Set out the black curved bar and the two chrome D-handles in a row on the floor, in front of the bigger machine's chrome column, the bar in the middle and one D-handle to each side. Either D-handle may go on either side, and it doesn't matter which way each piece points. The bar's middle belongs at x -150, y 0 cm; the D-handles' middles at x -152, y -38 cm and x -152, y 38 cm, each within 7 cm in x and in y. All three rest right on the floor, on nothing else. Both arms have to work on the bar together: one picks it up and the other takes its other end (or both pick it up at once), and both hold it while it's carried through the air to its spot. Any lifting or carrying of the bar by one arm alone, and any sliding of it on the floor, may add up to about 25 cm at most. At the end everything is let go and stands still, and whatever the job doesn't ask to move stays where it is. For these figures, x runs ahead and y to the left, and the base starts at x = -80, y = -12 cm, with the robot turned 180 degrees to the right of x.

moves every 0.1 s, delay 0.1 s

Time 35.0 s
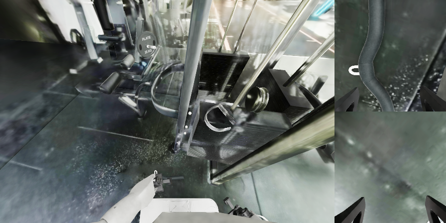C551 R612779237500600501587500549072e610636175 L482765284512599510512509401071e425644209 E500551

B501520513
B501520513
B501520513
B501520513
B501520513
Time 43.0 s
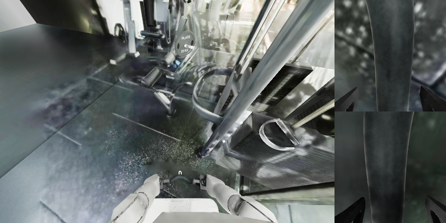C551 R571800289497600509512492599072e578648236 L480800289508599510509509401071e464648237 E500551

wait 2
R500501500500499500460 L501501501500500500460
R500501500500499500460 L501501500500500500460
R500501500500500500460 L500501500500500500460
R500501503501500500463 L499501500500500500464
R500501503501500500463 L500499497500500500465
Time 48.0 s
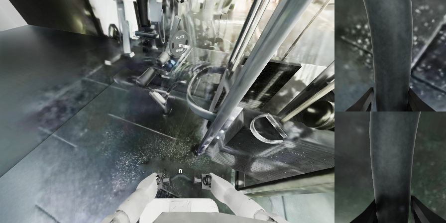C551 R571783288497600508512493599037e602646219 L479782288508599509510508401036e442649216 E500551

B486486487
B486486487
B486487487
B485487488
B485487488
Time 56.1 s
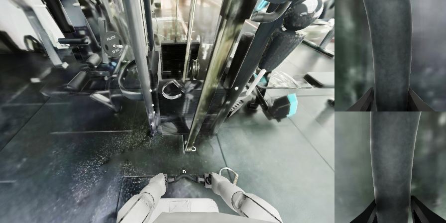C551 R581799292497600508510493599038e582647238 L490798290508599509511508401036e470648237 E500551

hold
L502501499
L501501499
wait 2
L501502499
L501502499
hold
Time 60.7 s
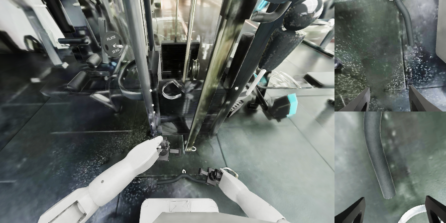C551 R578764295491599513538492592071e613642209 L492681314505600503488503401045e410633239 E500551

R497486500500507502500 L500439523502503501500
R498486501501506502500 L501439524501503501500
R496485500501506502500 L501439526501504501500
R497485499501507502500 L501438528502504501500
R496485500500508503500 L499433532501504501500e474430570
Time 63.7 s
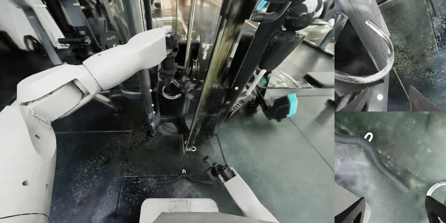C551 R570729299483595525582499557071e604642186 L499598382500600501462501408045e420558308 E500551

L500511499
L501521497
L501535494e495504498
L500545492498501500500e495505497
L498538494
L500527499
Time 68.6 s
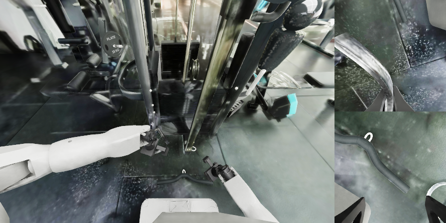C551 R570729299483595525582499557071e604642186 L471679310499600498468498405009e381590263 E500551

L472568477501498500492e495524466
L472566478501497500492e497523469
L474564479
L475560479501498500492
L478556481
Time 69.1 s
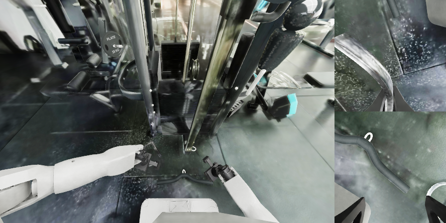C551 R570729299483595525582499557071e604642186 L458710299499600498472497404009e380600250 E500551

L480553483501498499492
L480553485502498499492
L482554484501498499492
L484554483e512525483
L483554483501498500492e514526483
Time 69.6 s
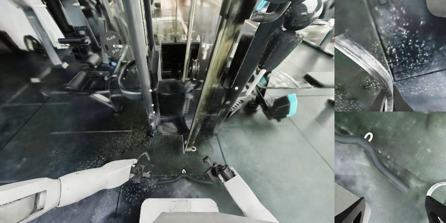C551 R570729299483595525582499557071e604642186 L445736289499600497475497403009e383609242 E500551

L485557485502498499492
L486559483
L489559487501498499492
L493559492
L497560496
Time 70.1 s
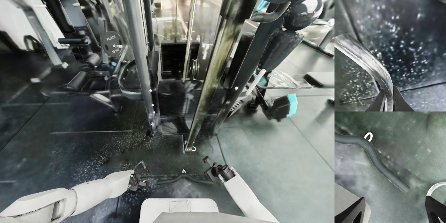C551 R570729299483595525582499557071e604642186 L435766280499600498478497402009e394621237 E500551

L500559498
L505537501
L508532502
L509523505
L497528506
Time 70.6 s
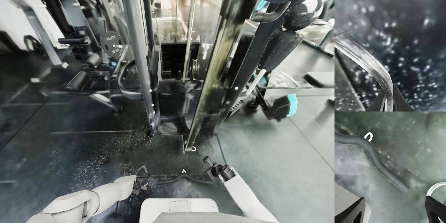C551 R570729299483595525582499557071e604642186 L436786278499600498478498402009e411634237 E500551

L502524504
L500526504
L508526504
L510518505
L511512505
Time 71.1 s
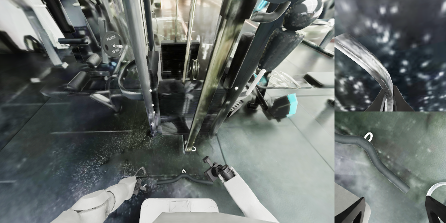C551 R570729299483595525582499557071e604642186 L433797278498600498478497402009e427641238 E500551

L511512506
L499508505
L500503504
L499501502
L498501502
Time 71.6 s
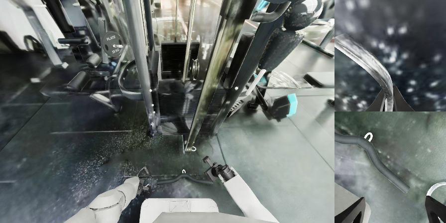C551 R570729299483595525582499557071e604642186 L437800279500600499478499402009e437644239 E500551

L500500502
L499500502
L498501502
L499501502
L501501502
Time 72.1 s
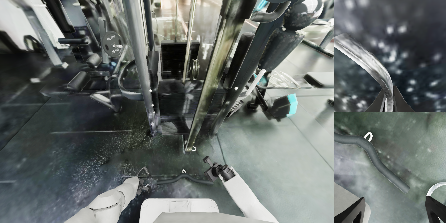C551 R570729299483595525582499557071e604642186 L436800279500600499478499403009e437644239 E500551

hold
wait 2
L501501501500500500538
L500501501500500500538
L499501500500500501529
L499501498500500501509
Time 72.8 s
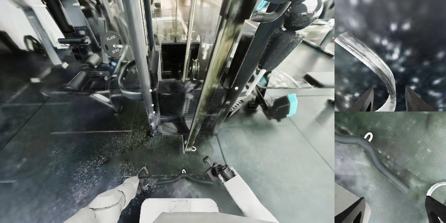C551 R570729299483595525582499557071e604642186 L436800280500600500478500402044e437644239 E500551

L500501497
L501501497
L499501498
L498495499
L499492499
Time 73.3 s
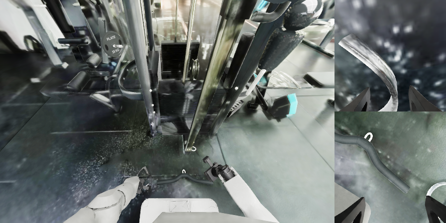C551 R570729299483595525582499557071e604642186 L437799280500600500478500402045e433643239 E500551

L496485499
L493478499
L493477500
L493472502
L495477503
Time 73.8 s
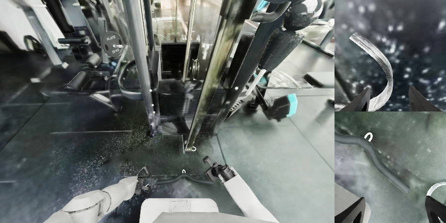C551 R570729299483595525582499557071e604642186 L436789279499600500478499402045e416636237 E500551

L501470503
L497474502
L502464502
L495472502
L495466503
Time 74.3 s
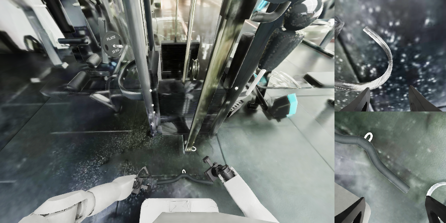C551 R570729299483595525582499557071e604642186 L438775279501600500478500403045e401628236 E500551

L492460502
L501461502
L497471504
L495486503e490493494
L498495501e497499495
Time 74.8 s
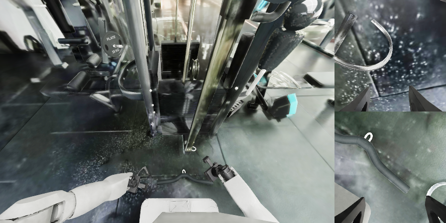C551 R570729299483595525582499557071e604642186 L434760281499600500478500402045e390619235 E500551

L502500499
L504502492
L503502494
L503501497
L502501499
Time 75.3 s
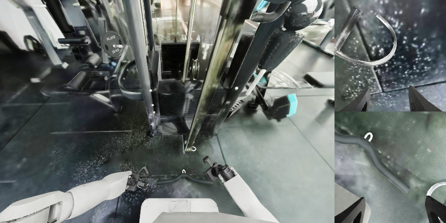C551 R570729299483595525582499557071e604642186 L434759282499600501478501402045e389618234 E500551

L502501499
hold
hold
hold
hold
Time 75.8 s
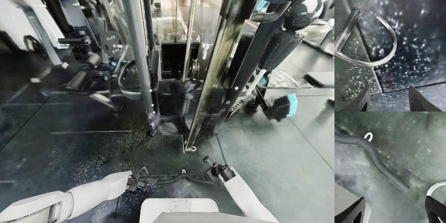C551 R570729299483595525582499557071e604642186 L435759282499600501478501402045e389618234 E500551

hold
hold
hold
hold
hold
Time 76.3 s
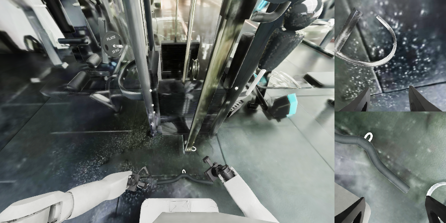C551 R570729299483595525582499557071e604642186 L435759282499600501478501402045e389618234 E500551

hold
hold
hold
hold
hold
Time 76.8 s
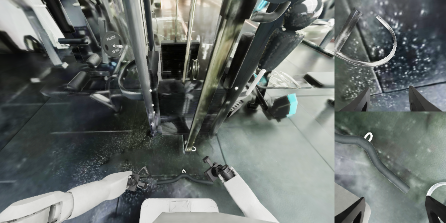C551 R570729299483595525582499557071e604642186 L435759282499600501478501402045e389618234 E500551

done
